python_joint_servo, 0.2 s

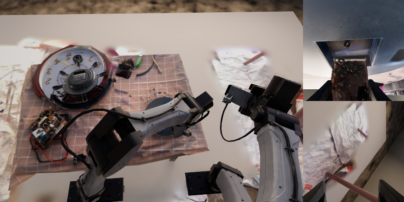R joints -30 58 44 -29 -3 -93, 273 -380 174, 66 -33 -68, 61 -29 74, 58. L joints -60 120 92 -57 -33 102, 286 -80 63, 50 22 -84, -35 94 4, 40. Camera 0 -1 702, 47 -1 -88, -7 -100 -2
right.servo_j([-0.525, 1.017, 0.772, -0.499, -0.044, -1.620])
right.gripper.move(0.058)
left.servo_j([-1.041, 2.101, 1.601, -1.003, -0.580, 1.773])
left.gripper.move(0.040)

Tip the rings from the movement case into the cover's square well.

left.servo_j([-1.085, 2.050, 1.504, -0.903, -0.747, 1.772])
left.gripper.move(0.000)
